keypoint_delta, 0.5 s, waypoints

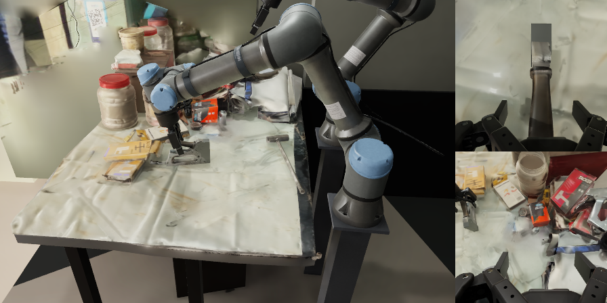R 97 358 1424, -46 89 7, 13 -1 99, 88. L -167 702 1124, 29 96 4, 13 0 -99, 88. Camera 771, 0 54 84, 100 0 0

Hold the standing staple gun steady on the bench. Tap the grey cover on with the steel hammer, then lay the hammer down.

R496508493500499498505504498 L502510500500501500499501500
